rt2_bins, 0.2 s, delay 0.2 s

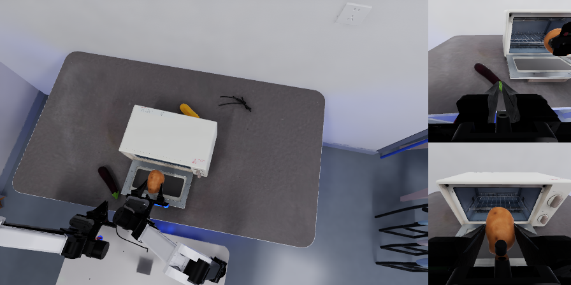R 271 18 137, 94 -2 -34, -2 -100 0, 60. L 153 206 91, 90 -2 -43, -2 -100 0, 7. Camera 180 -252 1177, 29 6 -96, 20 -98 0

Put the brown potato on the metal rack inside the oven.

0 158 128 128 128 128 128 122 128 128 128 128 128 128 235
